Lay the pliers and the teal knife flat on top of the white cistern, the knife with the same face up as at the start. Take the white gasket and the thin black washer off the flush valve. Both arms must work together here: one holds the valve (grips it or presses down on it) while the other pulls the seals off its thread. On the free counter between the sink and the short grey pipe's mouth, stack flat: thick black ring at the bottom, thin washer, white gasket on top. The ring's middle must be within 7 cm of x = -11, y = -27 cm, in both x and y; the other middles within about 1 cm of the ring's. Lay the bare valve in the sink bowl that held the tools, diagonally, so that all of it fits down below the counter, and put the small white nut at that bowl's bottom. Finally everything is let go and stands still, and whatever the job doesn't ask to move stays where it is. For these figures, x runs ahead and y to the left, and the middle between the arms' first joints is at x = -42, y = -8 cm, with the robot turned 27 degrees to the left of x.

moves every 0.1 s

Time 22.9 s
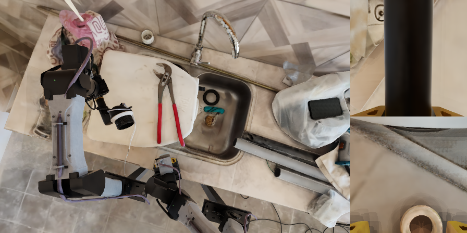C582 R490709226482579558596501527049 L427662294480596518589510544027

R507506502
R506505501
R505504500
R504504499
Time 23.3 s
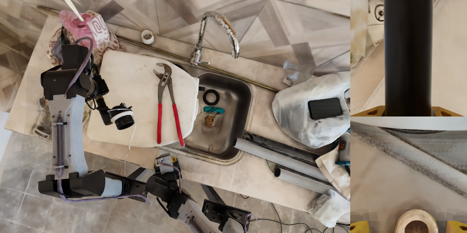C582 R490710227483580558596500527049 L427662294480596518589510544027

R504504499
R504503499
R504503499
R503502498
R502502498
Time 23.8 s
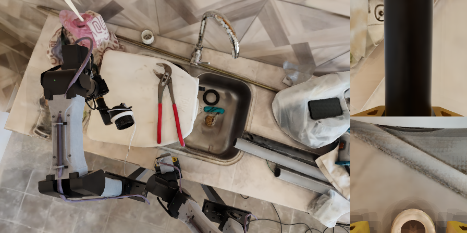C582 R491710227484580558596500527049 L427662294480596518589510544027

R502501499
hold
hold
hold
hold
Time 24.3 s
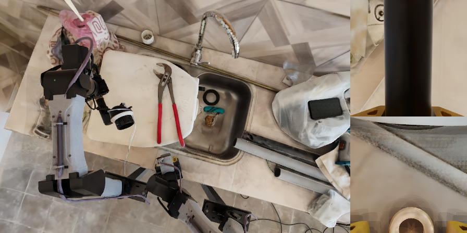C582 R491711227484580558596499527049 L427662294480596518589510544027

R500500500500500500470
R500500500500500500470
R500500500500500500485
R500500500500500500493
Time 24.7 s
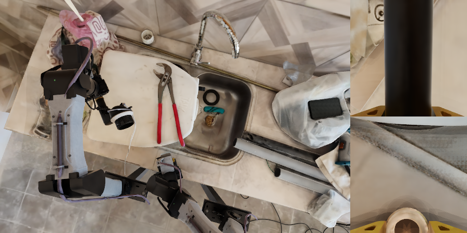C582 R491711227484580558596500527026 L427662294480596518589510544027

R500500500500500500493
R500500500500500500493
R501494498
R501488497
R508478495500502500490
R512468496500503502490
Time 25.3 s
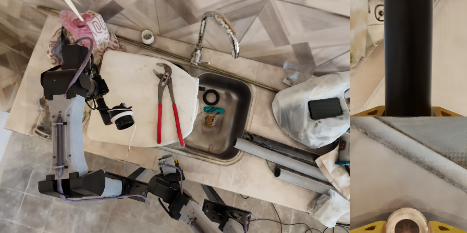C582 R495709224488582556596495527026 L427662294480596518589510544027

R524464502500507504504
R535466506499510505500
R547477511496514504500
R552486511494514504490
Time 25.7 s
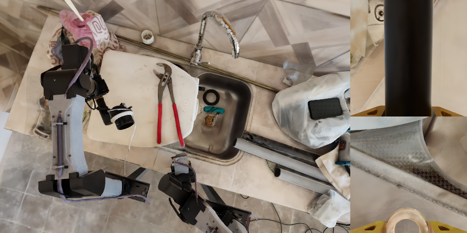C582 R509700227495584555599497514026 L427662294480596518589510544027

R549496517493514504490
R545502521492513504504
R538511528491512503500
R534518533490512503500
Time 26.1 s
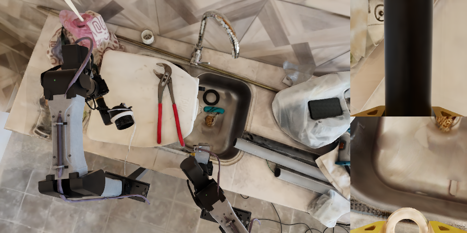C582 R528703234505588546600498493026 L427662294480596518589510544027

R526524540490511503500
R520521550493512505490
R517523551496511506490
R519527547497511505504
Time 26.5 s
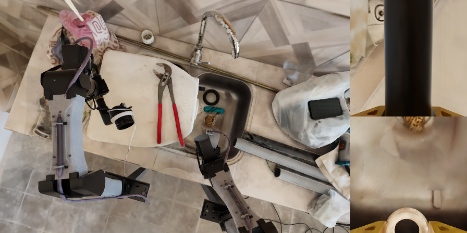C582 R539715247511593534597497476026 L427662294480596518589510544027

R519534538499510504500
R519539532500509503500
R518542524501508503490
R518542519502507502490
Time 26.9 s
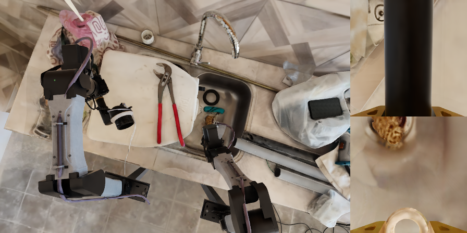C582 R547731254514594532593498464026 L427662294480596518589510544027

R515539516502505501504
R513537513501504501500
R510533513
R507528517502501501490
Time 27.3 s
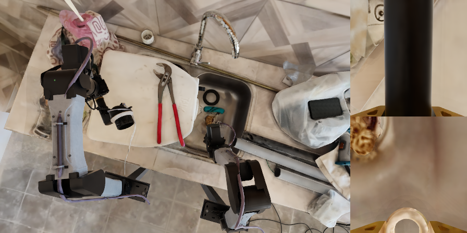C582 R552744255516594530591498459026 L427662294480596518589510544027

R503520520503500501490
R501516520503500501504
R499510518503500501500
R499506517503499501500
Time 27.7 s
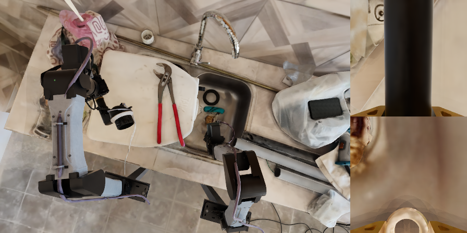C582 R553751257516594530591498458026 L427662294480596518589510544027

R498501515503499501490
R498499515503499501490
R498498514503500502504
R498498513503500502500
